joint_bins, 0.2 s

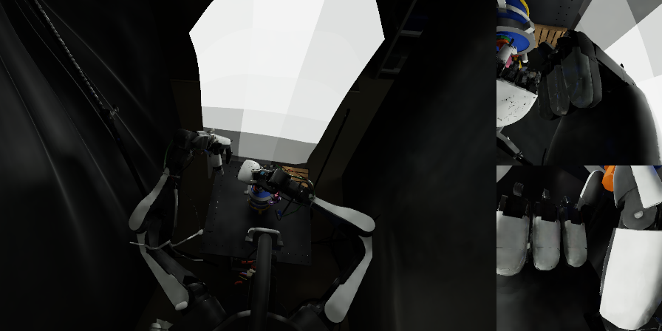R joints 6 -90 70 -15 -39 -74, 468 36 177, -23 0 -97, -55 -82 13, 14, tips 39 92 66, 41 52 71, 22 74 4, 36 74 -10, 49 73 -28. L joints -32 -66 90 5 68 57, 490 177 264, -43 -48 -77, 90 -17 -39, 65, tips 22 -116 86, 21 -25 88, 23 -73 23, 40 -70 13, 57 -68 2. Camera -108 38 1168, 56 4 -83, 11 -99 3

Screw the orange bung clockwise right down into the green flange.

127 119 126 80 109 193 0 128 128 128 128 128 128 128 128 128 128 128 128 128 128 128 128 128 128 128 128 128 190 128 128 128 128 128 128 128 128 128 128 128 128 128 128 128
